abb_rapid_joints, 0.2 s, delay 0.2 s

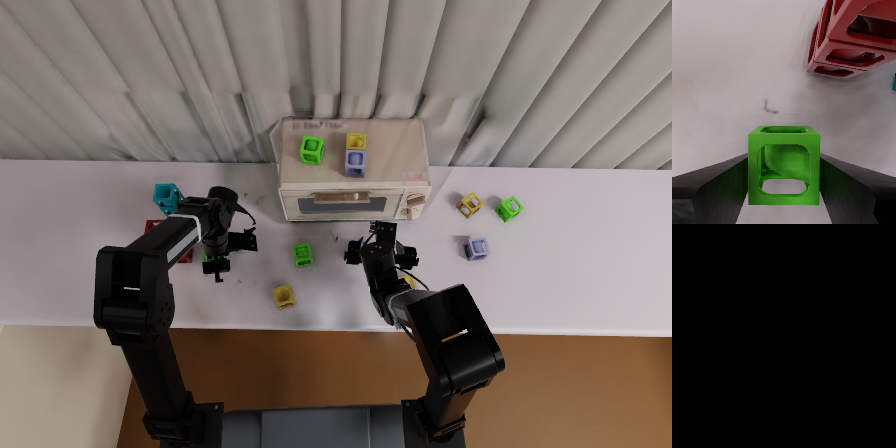R joints 19 105 34 32 19 19, 398 -163 80, 78 -7 -62, 12 99 4, 83. L joints -9 121 79 -50 -16 72, 369 251 61, -4 26 -96, 98 19 1, 44. Camera 56 -47 960, 41 -1 -91, -1 -100 0
T_ROB_R: MoveAbsJ [19.3,105.1,34.1,32.1,18.8,18.7], vmax, fine, tool0;
T_ROB_R: g_MoveTo 83.3;
T_ROB_L: MoveAbsJ [-9.0,120.9,79.2,-49.9,-15.9,72.5], vmax, fine, tool0;
T_ROB_L: g_MoveTo 44.2;

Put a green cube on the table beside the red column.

T_ROB_R: MoveAbsJ [2.8,103.5,33.7,32.6,-0.3,2.9], vmax, fine, tool0;
T_ROB_R: g_MoveTo 83.8;
T_ROB_L: MoveAbsJ [-7.0,124.5,83.9,-49.4,-16.0,80.5], vmax, fine, tool0;
T_ROB_L: g_MoveTo 25.1;
